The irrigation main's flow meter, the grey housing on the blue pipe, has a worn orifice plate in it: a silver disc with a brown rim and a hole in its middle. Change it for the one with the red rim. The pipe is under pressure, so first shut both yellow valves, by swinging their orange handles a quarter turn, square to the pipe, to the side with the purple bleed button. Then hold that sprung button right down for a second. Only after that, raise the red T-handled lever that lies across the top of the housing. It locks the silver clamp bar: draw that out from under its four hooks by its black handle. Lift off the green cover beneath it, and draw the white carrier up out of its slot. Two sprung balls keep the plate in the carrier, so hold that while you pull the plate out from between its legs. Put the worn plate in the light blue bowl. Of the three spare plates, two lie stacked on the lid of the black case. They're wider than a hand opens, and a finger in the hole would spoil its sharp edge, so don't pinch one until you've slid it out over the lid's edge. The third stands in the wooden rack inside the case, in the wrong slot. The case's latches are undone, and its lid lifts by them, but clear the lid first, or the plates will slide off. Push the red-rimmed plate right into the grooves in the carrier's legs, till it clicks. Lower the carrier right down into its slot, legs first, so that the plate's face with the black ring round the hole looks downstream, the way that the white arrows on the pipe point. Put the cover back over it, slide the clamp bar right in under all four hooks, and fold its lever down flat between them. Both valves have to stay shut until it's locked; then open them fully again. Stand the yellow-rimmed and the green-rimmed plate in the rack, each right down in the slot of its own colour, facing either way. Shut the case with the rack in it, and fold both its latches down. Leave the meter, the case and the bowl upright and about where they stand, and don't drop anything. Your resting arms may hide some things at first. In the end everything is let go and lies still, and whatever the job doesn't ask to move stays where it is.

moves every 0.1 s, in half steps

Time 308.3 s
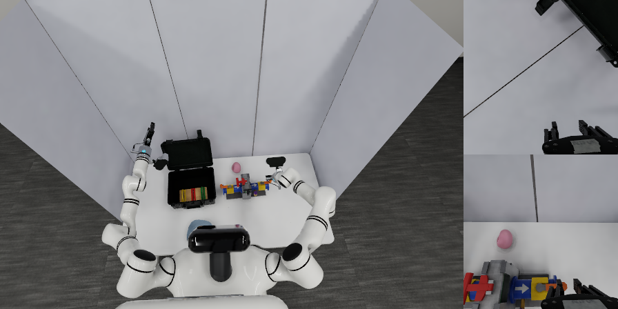C556 R550806414494587550599500512025e580710333 L392735447497509600449585491043e392732311

L502574499464490444500e495480516
L517572490465492449500e496480515
L527568483466494453500e495482514
L536562478468496459500e497482512
L541554475471498464500e498484511
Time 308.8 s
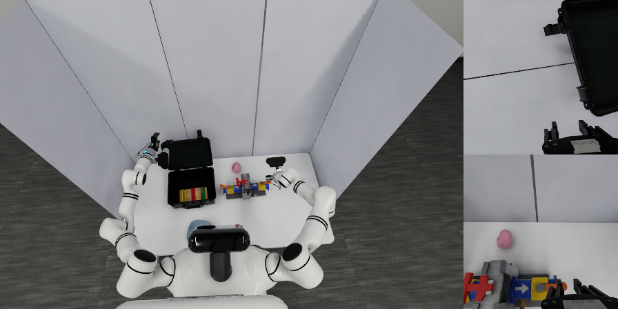C556 R550806414494587550599500512025e580710333 L398753443501540592490591460043e391728315

L543544474473500470500e497486510
L538536474477500475500e499488508
L533526478483500480500e499490506
L524518482488500487500e498494504
L515508489492500493500e501494504
